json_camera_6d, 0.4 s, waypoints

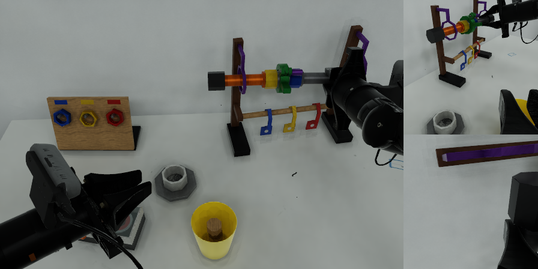R 248 -107 648, -6 -44 89, 1 90 45, 22. L -88 69 466, 78 -34 53, 62 54 -57, 19. Camera 579, -4 -70 -71
{"right": {"position": [0.248, -0.107, 0.648], "rotation": [0.998, -0.037, 0.043, 0.014, 0.895, 0.446], "gripper": 0.022}, "left": {"position": [-0.088, 0.069, 0.466], "rotation": [0.092, -0.769, -0.633, 0.624, 0.540, -0.565], "gripper": 0.019}}

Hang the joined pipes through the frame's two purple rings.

{"right": {"position": [0.251, -0.121, 0.660], "rotation": [0.989, -0.101, 0.105, 0.044, 0.893, 0.447], "gripper": 0.000}, "left": {"position": [-0.088, 0.069, 0.466], "rotation": [0.092, -0.768, -0.634, 0.623, 0.541, -0.564], "gripper": 0.020}}
